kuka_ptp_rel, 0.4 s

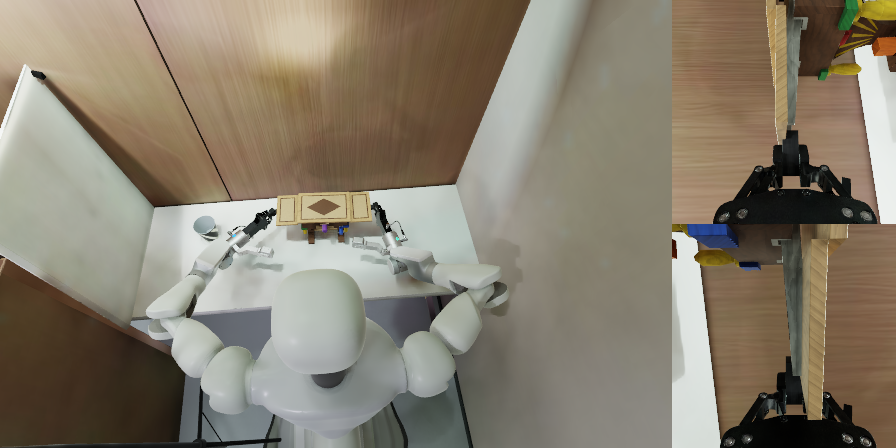R joints 85 47 -127 -90 16 25 -44, 627 -211 155, 97 23 0, 0 0 100, 14. L joints -72 45 108 -58 14 -29 36, 637 190 154, 67 -74 0, 0 0 -100, 14. Camera -136 -29 1298, 52 -2 -85, -7 -100 -3

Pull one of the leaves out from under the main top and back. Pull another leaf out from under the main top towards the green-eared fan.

R: PTP_REL {A1 0.15, A2 0.58, A3 -0.20, A4 0.02, A5 -0.23, A6 -0.54, A7 0.05}
R: GRIP(0.0)
L: PTP_REL {A1 -0.03, A2 0.22, A3 0.02, A4 0.36, A5 0.11, A6 -0.53, A7 0.19}
L: GRIP(0.0)
